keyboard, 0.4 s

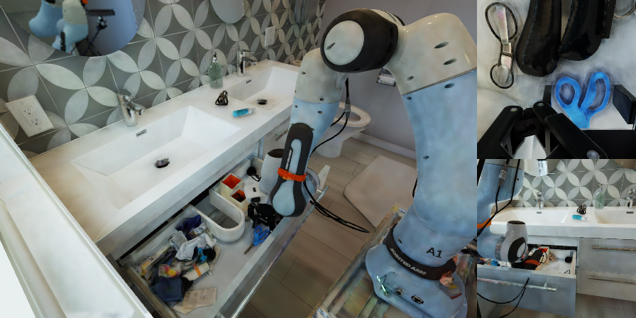R 89 767 500, -9 99 -13, 80 0 -60, 61. Camera 520, 0 64 77, 100 0 0

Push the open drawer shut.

> r20
